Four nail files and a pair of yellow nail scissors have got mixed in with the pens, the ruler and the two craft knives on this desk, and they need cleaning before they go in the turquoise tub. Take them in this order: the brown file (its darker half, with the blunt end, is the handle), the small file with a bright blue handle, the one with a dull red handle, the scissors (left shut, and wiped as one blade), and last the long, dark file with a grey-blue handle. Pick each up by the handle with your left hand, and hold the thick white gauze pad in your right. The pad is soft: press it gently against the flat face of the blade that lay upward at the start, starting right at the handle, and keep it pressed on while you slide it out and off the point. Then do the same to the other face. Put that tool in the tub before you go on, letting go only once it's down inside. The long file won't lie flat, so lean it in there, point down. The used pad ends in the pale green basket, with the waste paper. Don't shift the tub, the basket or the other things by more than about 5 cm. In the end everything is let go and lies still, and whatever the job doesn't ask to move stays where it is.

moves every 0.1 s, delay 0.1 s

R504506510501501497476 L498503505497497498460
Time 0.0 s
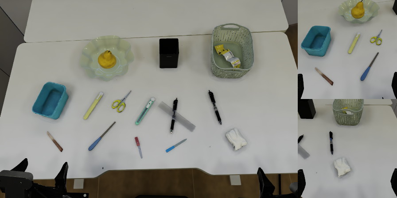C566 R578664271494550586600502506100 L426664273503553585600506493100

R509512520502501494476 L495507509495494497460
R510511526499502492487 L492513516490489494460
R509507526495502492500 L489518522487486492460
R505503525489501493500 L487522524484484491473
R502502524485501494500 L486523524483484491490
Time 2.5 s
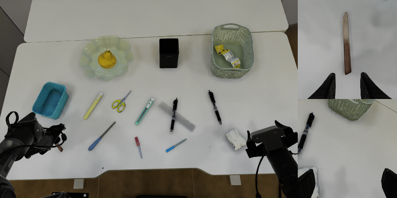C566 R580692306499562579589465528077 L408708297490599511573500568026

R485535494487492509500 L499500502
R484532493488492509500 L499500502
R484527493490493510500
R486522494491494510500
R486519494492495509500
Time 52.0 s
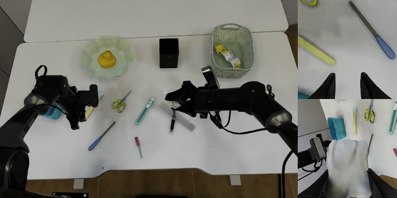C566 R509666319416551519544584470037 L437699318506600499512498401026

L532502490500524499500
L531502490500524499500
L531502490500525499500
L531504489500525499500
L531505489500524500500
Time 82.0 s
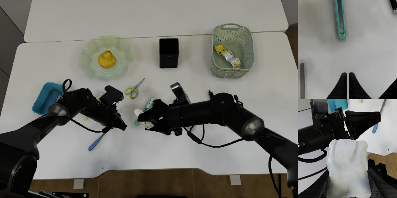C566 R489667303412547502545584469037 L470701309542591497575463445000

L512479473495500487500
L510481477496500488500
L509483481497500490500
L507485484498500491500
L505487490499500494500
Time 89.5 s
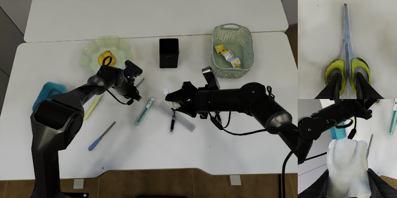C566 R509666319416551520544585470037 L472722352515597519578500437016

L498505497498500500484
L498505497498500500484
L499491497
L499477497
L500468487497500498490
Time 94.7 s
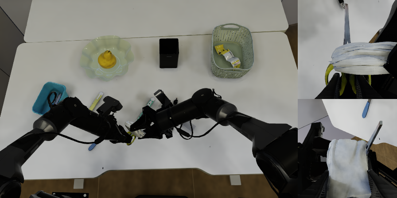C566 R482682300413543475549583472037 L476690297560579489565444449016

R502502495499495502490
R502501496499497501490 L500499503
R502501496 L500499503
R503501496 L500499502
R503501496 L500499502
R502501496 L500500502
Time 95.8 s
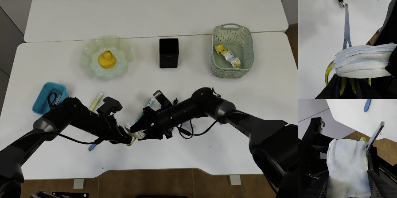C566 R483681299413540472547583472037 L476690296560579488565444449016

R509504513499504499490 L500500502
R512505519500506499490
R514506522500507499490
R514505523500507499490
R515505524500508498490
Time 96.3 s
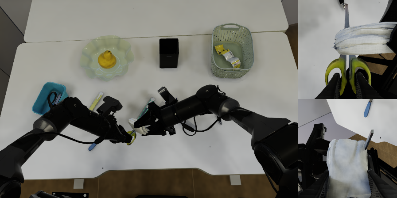C566 R486681304411539475545584469037 L476690297560580489565444449016

R516505525500508498490
R516505525501509498490
R517505526501509498490
R518508521501508498490
R520512517501508498490
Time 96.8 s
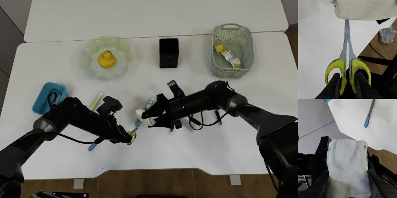C566 R492681311409538482542584466037 L476691297560580489565444449016

R521524506501506498490
R520534494500503498490
R515530493
R501520486502499500490
R490511480502496500490
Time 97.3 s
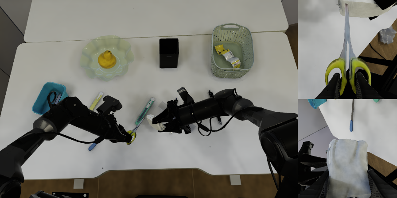C566 R499692308410540482544582465037 L476690297560579490565444449016

R487506482502496500490
R484502482502496500490
R484499485501496500490
R484498487501497500490
R485498490501498500490
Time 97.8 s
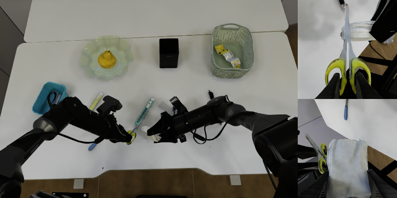C566 R493694299412540474547583470037 L476690297560579490565444449016

R488497495501499500490
R486491498501499500490
R484485500
R487486501
R492490503
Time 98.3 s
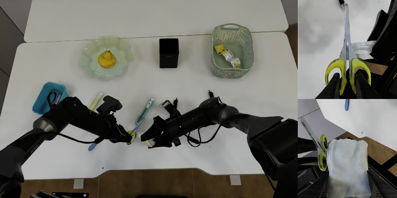C566 R489692295414540469548582470037 L476690297560579489565444449016

R495492505503501500490
R496493506503501500490
R496493506503501500490
R497493505503502501490
R497494504503501501490
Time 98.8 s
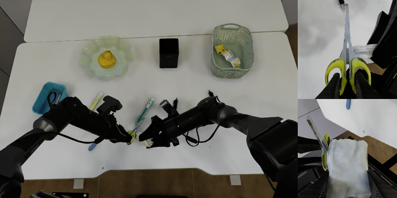C566 R488691295414540470549582471037 L476690297560579489565444449016

R498496503
R498498502
R499498502
R499499501
R500499501
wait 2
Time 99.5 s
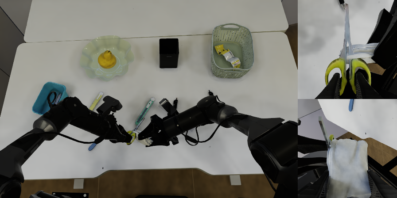C566 R488690296413541471548583472037 L476690297560579489565444449016

R502499504500502500490
R504499508500503500490
R508499514500505500490
R511499518500506500490
R514499521500507500490
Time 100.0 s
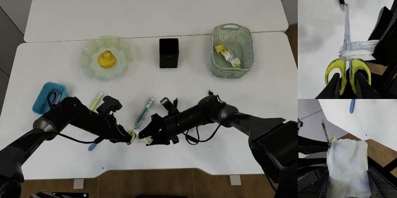C566 R489690298413541473547583472037 L476690297560579490565444449016

R514499522500507500490
R515499521500507500490
R515499521500507500490
R515498521500507500490
R516498521500507500490
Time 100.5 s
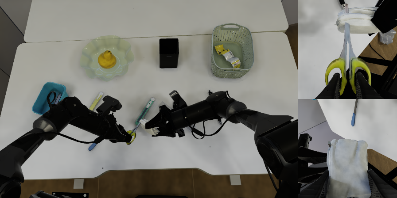C566 R494690306411541481545583468037 L476690297560579490565444449016

R511499515500505500490 L489501505501498502490
R507499509499503500490 L477501509502495504490
R501493501500503499490 L465502514503493507490
R498486497501503497490 L459502516504492509490
R496482495502503495490 L458503517504492509490
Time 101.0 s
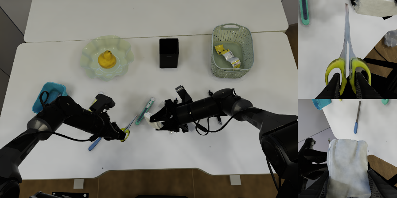C566 R496686310410541487543584468037 L468691301556583495571449452016

R493480490502504495490 L458502518504492509490
R492478487502504494490 L457501519503492509490
R492477487502505494490 L457500520503492509490
R493480487501505494490 L456499521503492510490
R494483489501505495490 L456500521503492510490
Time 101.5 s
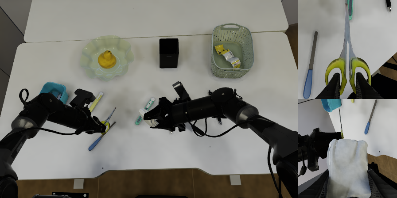C566 R492674307411546495545584470037 L451692308546589504581459459016

R494485491501505496490 L456501521502493510490
R496488493501505497490 L456502521501494510490
R497491495501504498490 L456502521501494510490
R498493496501503498490 L455502521501494511490
R499498498500502498490 L455502520500495511490
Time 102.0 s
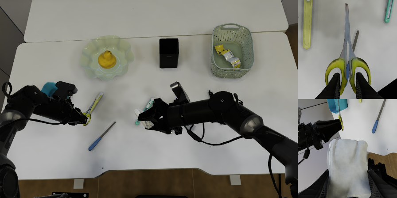C566 R489667304412547502544584469037 L434693315534594509589471465016

R501502499 L454502520500495511490
R501503500 L454502520500496510490
R501503500 L454502520500496510490
R501504500 L454502520500497511490
R502504500 L454501520500497511490
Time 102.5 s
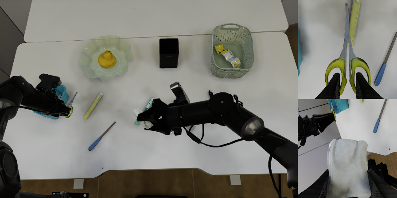C566 R489667303412548502545584469037 L417695323521597510594483470016

R501503500 L454502520500497511490
R501502500 L454502520499497511490
L458502518499498510490
L463510516500498509490
L466518515500498508490
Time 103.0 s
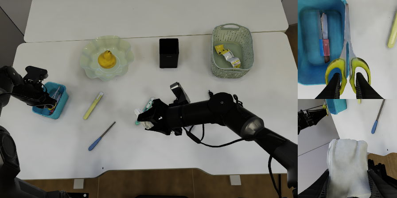C566 R489667303413549502546583469037 L401697329509599508596494472016

L475528513501498506490
L482530512502499505490
L489522510503499504490
L493520506502499503490
L494519505
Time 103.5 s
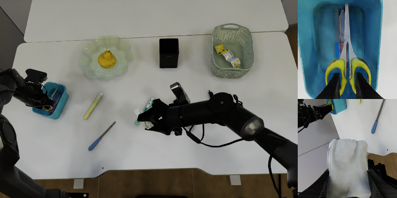C566 R489667303413549502546583469037 L396707332504600507596498472016

L494518505
L495516504
L495512504
L495510504
L496510504
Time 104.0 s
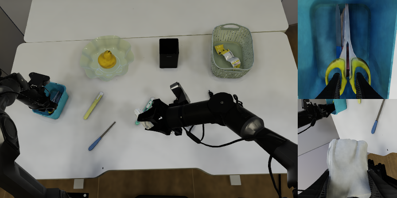C566 R489667303413549502546583469037 L396713332504600507596498473016

L496510504
L496510504
L496509504
L496506503
L497503503
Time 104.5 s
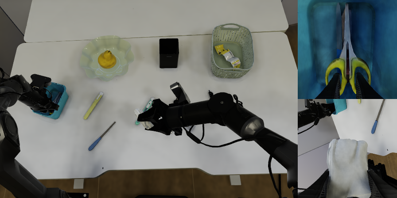C566 R489667303413549502546583469037 L396716332504600507596498473016

L497502503
L497501503
L497501503
L497501503
L497501503
L498501502
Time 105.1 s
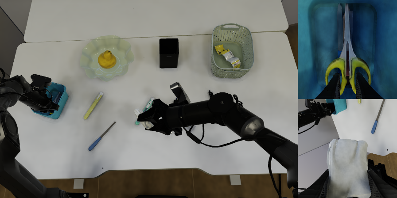C566 R489667303413549502546583469037 L395717333503600508596499473016

L498501501
hold
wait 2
L500499500500500500514
L500499501500500500506
hold
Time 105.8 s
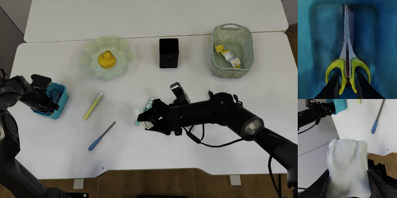C566 R489667303413549502546583469037 L395717333503600508596499473024

hold
L500487500
L500475500502500499500
L501455500504500499500
L503441498505501498500
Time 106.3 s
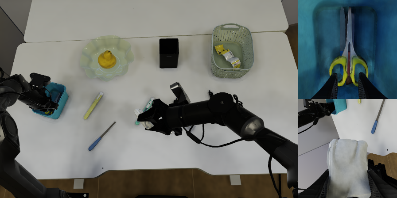C566 R489667303413549502546583469037 L395711333502599510596500473021

L515450490506503496500
L527465482507505494500
L533480478507506494500
L537492476506506494507
L538499477507507495507
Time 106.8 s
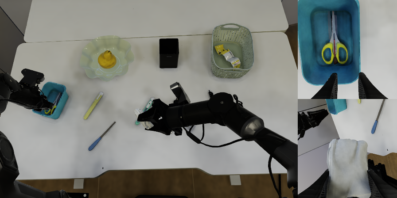C566 R489667303413549502546583469037 L402697326509598517595497469024

L539502478508507495500
L539504477509508496500
L539505477509508496500
L539506478509508497500
L538507478508509497500
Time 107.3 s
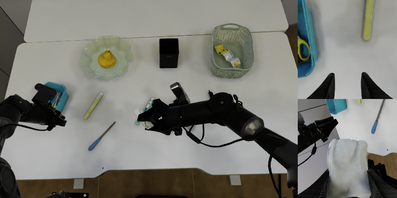C566 R489667303413549502546583469037 L417699315516595526591495460028

L538508478508510497500
L537508478507510498500
L535508479507510498500
L530508482506510499500
L525507485505509499500
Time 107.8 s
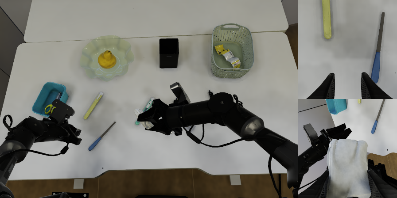C566 R489667303413549502546583469037 L431703306523592531585497447028

L521506488504507499500
L515503492503505499500
L512503493502504499500
L511503493502504500500
L511503493501504500500
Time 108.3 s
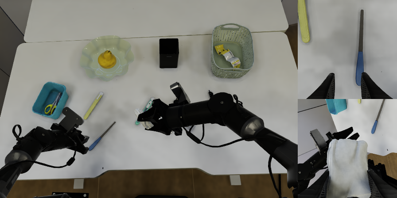C566 R489667303413549502546583469037 L436705302525591532581498441028

L510503493501504500500
L509502494501504499500
L509503494502504499500
L509502494502503499500
L507501495
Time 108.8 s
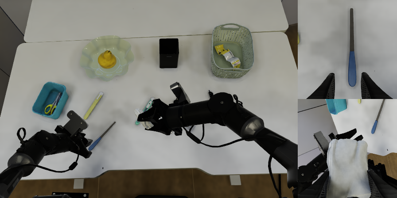C566 R489667303413549502546583469037 L439706300527591531578499437028

L505500497
L503500498
L503500498
L503500498
L503500498
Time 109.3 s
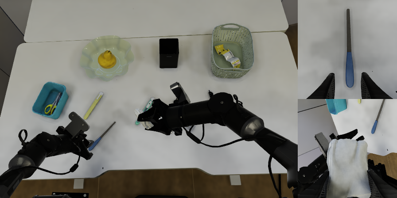C566 R489667303413549502546583469037 L440706300527591532577500436028

L502500498
hold
hold
hold
hold
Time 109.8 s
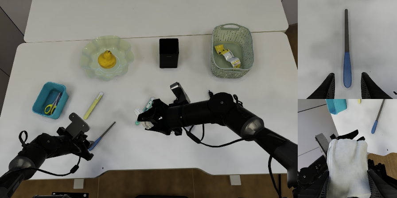C566 R489667303413549502546583469037 L441706299528591532577499437028

L500508500
L500516500500499499500
L500524500499498500500
L499528500
L498527500497500503500
L499525500496502505500
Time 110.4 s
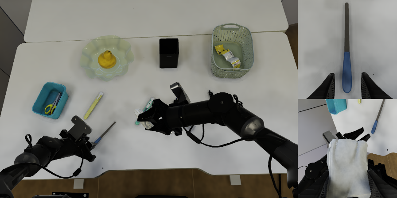C566 R489667303413549502546583469037 L441715299527591532578499438028

L499522499494501505500
L499521498493501504500
L500518496493500502500
L500515496493501501500
L500508499496500501494
